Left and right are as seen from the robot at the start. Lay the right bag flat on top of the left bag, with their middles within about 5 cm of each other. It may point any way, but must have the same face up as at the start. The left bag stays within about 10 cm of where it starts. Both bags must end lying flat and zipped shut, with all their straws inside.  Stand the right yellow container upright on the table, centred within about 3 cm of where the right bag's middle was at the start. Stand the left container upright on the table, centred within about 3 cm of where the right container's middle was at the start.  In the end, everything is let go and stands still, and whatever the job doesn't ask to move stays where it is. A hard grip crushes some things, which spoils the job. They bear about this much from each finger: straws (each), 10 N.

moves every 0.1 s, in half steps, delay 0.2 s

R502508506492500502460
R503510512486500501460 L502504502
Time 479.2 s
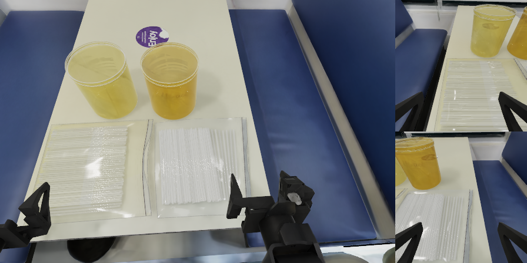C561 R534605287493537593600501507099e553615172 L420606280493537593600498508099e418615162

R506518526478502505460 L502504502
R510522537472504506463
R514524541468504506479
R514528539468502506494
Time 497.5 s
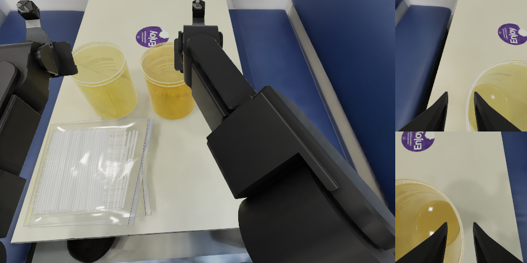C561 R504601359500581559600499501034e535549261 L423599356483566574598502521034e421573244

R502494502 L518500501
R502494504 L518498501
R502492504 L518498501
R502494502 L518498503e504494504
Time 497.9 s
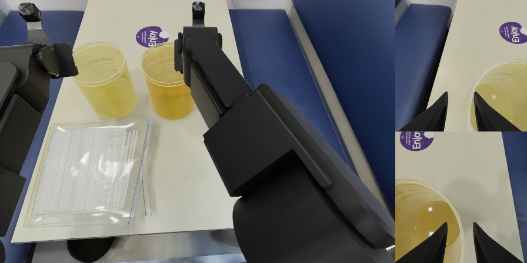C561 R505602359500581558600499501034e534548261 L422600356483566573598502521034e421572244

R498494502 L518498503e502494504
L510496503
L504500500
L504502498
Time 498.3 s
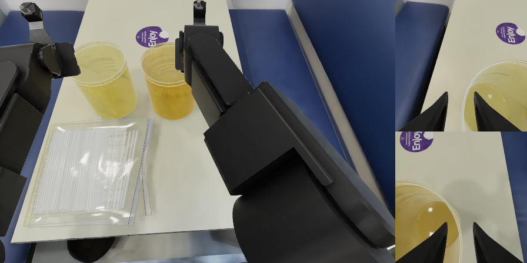C561 R505601359500581558600499500034e534548261 L424599357485566573598499520034e421572245

L504502498
hold
L502504500
hold
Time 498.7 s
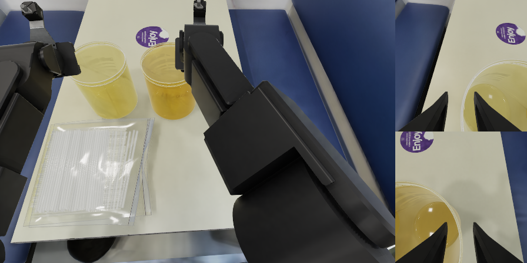C561 R505601359500581559600499500034e534548261 L424599357485566573598500520034e421571245

hold
hold
hold
hold
hold
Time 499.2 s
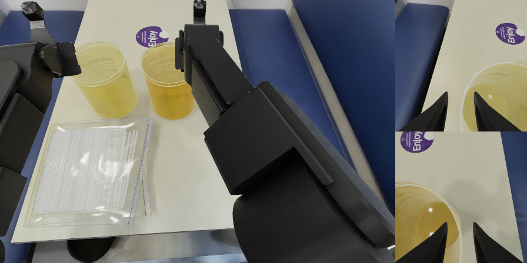C561 R505601359500581559600499500034e534548261 L425599356485566573598500520034e421571245

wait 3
R500502500500500500467 L500500500500498500466
R500500500500500500467 L500500500500500500466
R500500498500500500481 L504498500500500500481
L500498500500500500494
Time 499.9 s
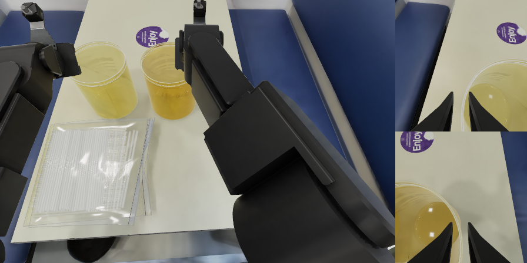C561 R505601359500581559600500500006e534548261 L424600356485567573598500521007e421571245

L500498500500500500494
L500498500500500500494
hold
hold
R502490502 L500484502
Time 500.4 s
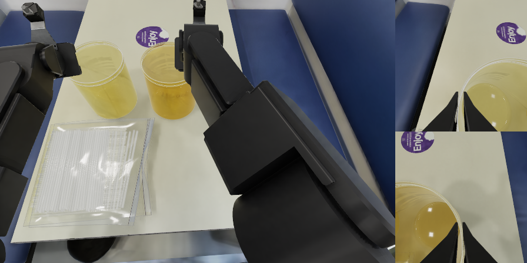C561 R504601359500581559600500501006e534548261 L424600356485567573598500521007e421571245

R504474504 L500470504
R506450508 L498446508
R503422514 L497420514
R501428518506500498496 L495426516508500502494
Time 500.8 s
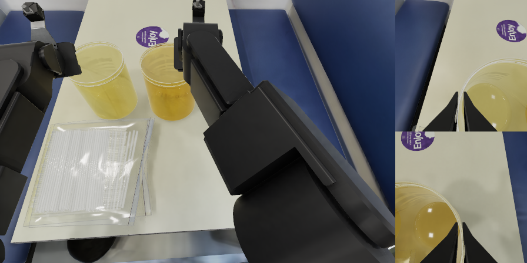C561 R504600358500583556600500500006e534547262 L425599355486570570598500520007e421570245

R497454516506498498496 L493448514508500502494
R500486506 L492482504
R504498502 L490494499
R504496502 L490494501
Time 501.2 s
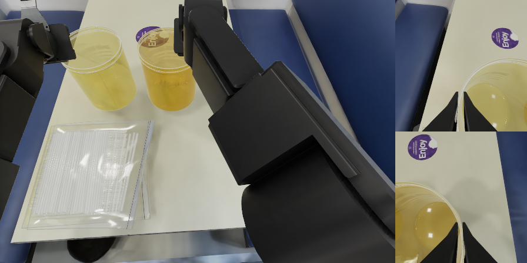C561 R504591360499582558600501500006e535544262 L426590357486568572598499520007e421568247

R504496502 L490492501
R502496502 L490494501
R500496502 L494494500
R500494502 L496494500
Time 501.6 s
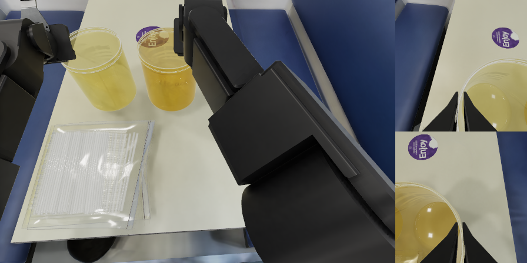C561 R505591360500582558600501500006e535544262 L426590357486568572598499520007e421568247

R500494502 L496496502
R498494502 L496500500
L494502500
L494502500
L494502500
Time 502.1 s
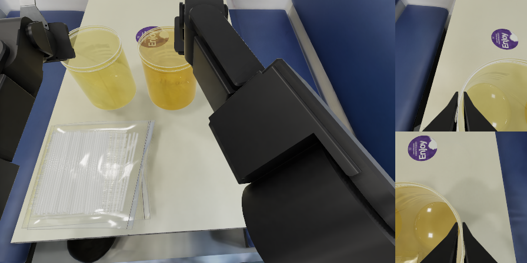C561 R505591361500582558600500500006e535543263 L426589358486567572598499520007e421568247

L494502500
L496502500
hold
hold
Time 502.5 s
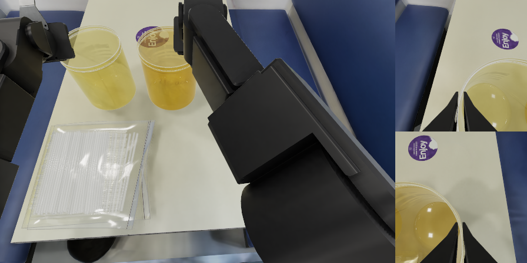C561 R505591361500582558600500500006e536544262 L425589358486567572598500520007e421568247

hold
R507502480
R516502463500498500496
R521504445504490500496 L516498501502502500494
R528518430502492500496 L530500502502506500494
R518512433504490500496 L542504500500508498494
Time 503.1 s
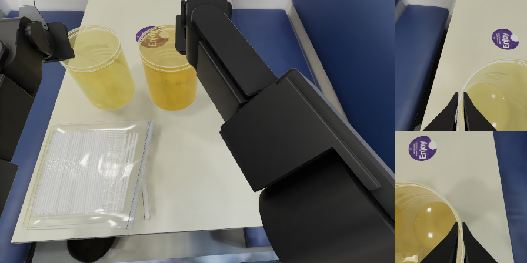C561 R508589355500582557600500499006e544548260 L425589358485567573598500520007e421568247

R510502432504488500496 L564504502500512498494
R516500429502490500496 L592504503500518498494
R520500433504492500496 L606506504500520496494
R526510431502492500496 L606506504500518496494
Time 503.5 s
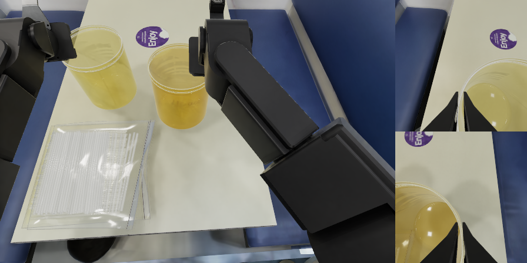C561 R513589343497582558600501504006e559558255 L430589358488566574599501515007e423568247

R524514425500492500496 L598502504500518496494
R524510429502492500496 L592500503500518496494
R524508429502492500496 L596494504502518496494
R526508423500494500496 L602496504502518496494
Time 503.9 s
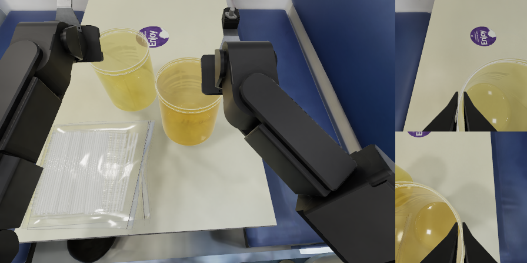C561 R518590331495581558600500507006e571562249 L445590359497566575600501504007e428567248

R526506427500494500496 L600496502500518496494e533476514
R524516437502494500496 L594508499500516496494e529476512
R519524447 L572514502502514500494
R517530451500496500496 L564522498498512498494
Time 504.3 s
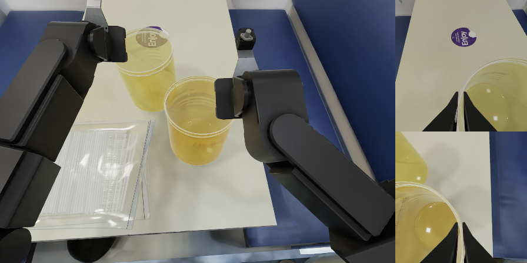C561 R523591319494581558599500511006e580565242 L460590361505564577600500493007e433564250

R514520461 L556518497496510498494
R511518477e521500483 L546516497498506496494
R507522486e513500489 L536512498
R507530486 L528520496
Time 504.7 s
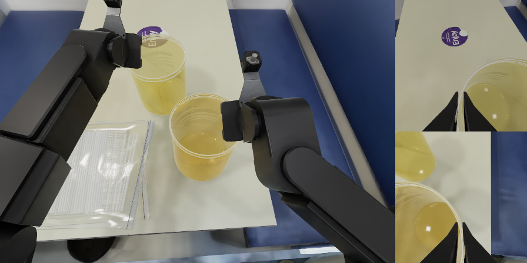C561 R525594314493580560599500511006e584567238 L465594361508564576599500489007e435562251

R505524488 L530516494
R505528488 L532516494498504496494
R507534486 L534514496498504496494
R507534488 L534516494498504496494
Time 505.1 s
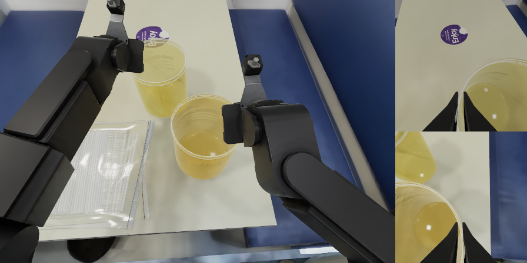C561 R525596314493579560599499512006e585568237 L465597361508564576599500490007e436561251

R505528488 L532508496498504496494
R507522490 L530504496e508490504
R507520490 L528500496
R507520490 L520498497
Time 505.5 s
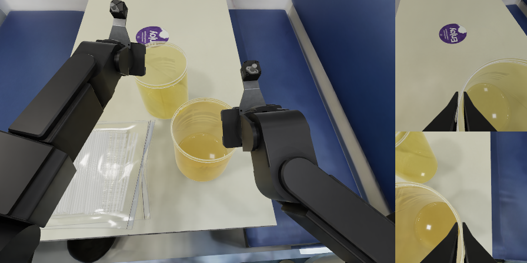C561 R525598313493579560599499512006e585569236 L467599361510564576599498489007e436560252

R507520490 L516498497
R507520490 L514498497
R506514492 L516500497
R504504498 L514502497
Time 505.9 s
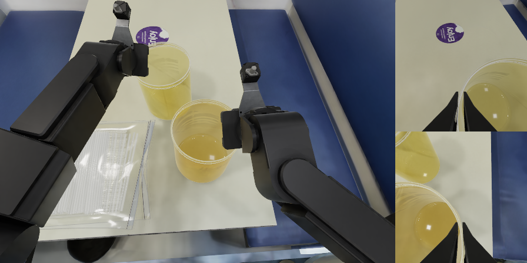C561 R525600312493580559599500512006e585569236 L467599361510564576599499488007e437560252

R504502498 L514502497
R504502498 L512502499
R504502498 L504502498
hold
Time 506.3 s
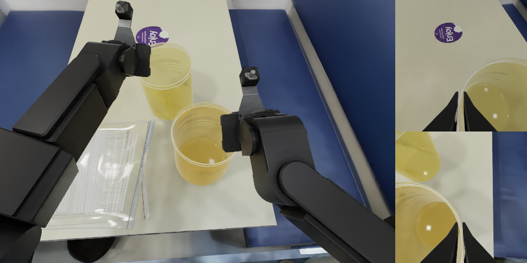C561 R525601312493581559599500512006e585570236 L469599361511564576599499487007e437560252

hold
L496502500
L496502500
L496502500
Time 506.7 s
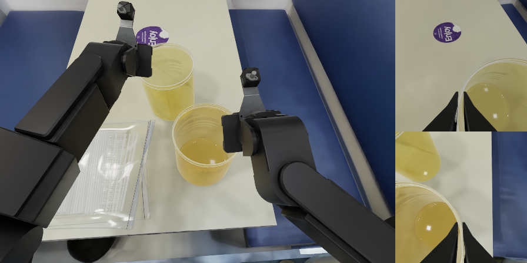C561 R526601312493581559599500512006e586570235 L470599360511565576599498487007e438560252

L496502500
L496502500
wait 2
R500500500500500500532 L500498500500500500530
R500498502500500500532 L500498500500500500530
R500500500500500500524 L500498502500500500524
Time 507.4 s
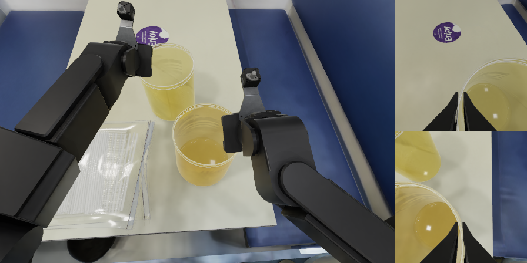C561 R526601312493581559599500512012e586570235 L470599360511565576599498487012e438560252

R500498500500500500505 L498502500500500500505
L498504498
hold
hold
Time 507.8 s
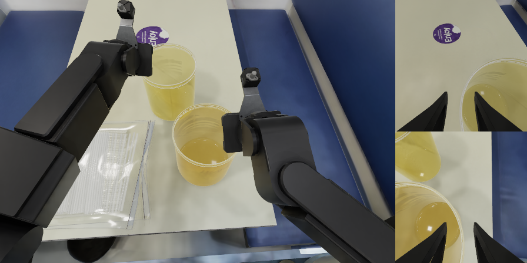C561 R526601312493581559599500512035e586569235 L470599361511564576599498487035e437560251

R500486496 L498486496
R502472492 L496472492
R505446478 L489450479
R506420468 L478436467
R515406451508496500500 L465424450508500500500
R524410435508496500500 L460416436508500500500
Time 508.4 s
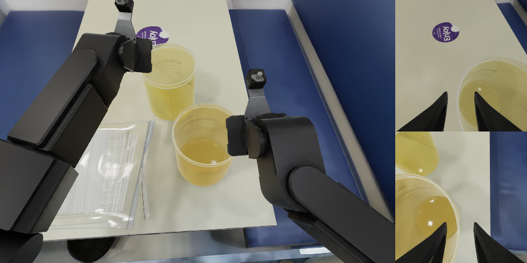C561 R528596307494583555599501510035e589567234 L469592356511567573599497487035e434566249

R515442457508496500500e539456488 L472440460510500501500e453532477
R499464490508494500500e516470501 L489468489510500501500e474506494
R488488497502494498500 L498496500
R490498497 L494498502
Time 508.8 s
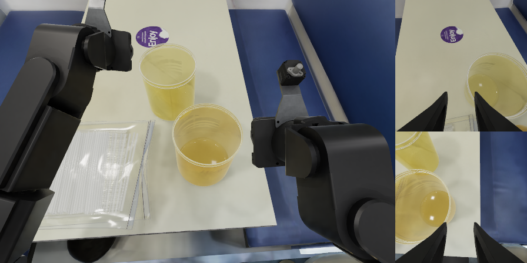C561 R533584300493581558599501510035e596561232 L465582347512565575599497487035e427574244

R488500497 L492500502
R490500497 L492500502
R490498497 L492500502
R492496500 L492500502
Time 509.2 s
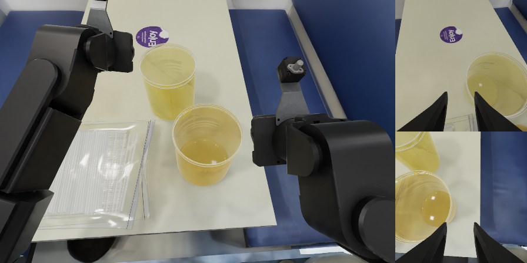C561 R533584299493581558599501511035e596560232 L465582347511565575599498487035e426574244

R494496500 L496498502
R496496502
hold
hold
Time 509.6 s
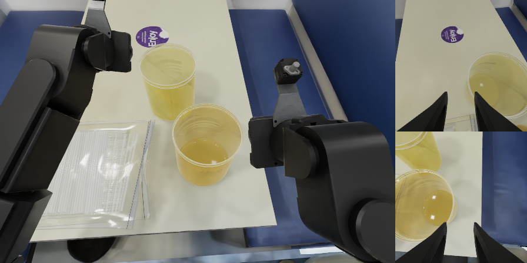C561 R532584299492581558599501512035e596560232 L464582347511565576599498487035e426574244

hold
hold
hold
hold
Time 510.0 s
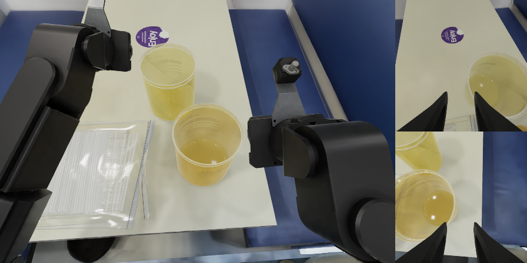C561 R531584299492581558599501512035e596559233 L464582347511565576599498487035e426573244

hold
hold
hold
hold
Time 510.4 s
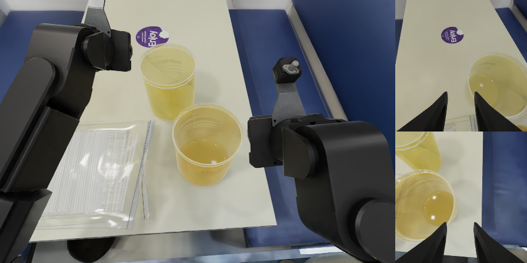C561 R531584299492581558599501512035e596559233 L464582347511565576599498487035e426573244

hold
hold
hold
hold
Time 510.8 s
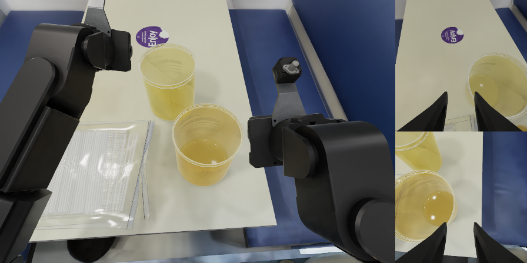C561 R531584299492581558599501512035e596559233 L464582347511565576599498487035e426573244

hold
hold
hold
hold
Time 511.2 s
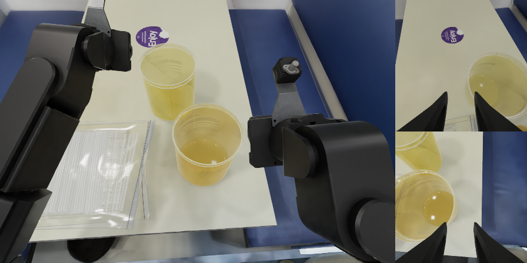C561 R531584299492581558599501512035e596559233 L464582347511565576599498487035e426573244

done
